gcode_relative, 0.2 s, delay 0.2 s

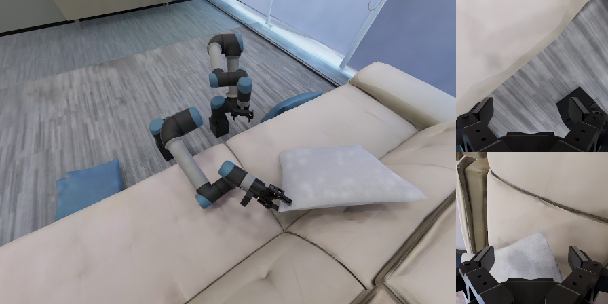R 909 70 577, 89 44 -11, -3 -19 -98, 85. L 326 259 438, -4 3 -100, -66 -75 0, 85. Camera 932 -208 1243, -46 27 -85, 51 86 0

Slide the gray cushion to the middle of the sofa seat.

T1 G91 G1 X0.0 Y-0.3 Z0.0 A0.0 B0.0 C0.0 S45.0
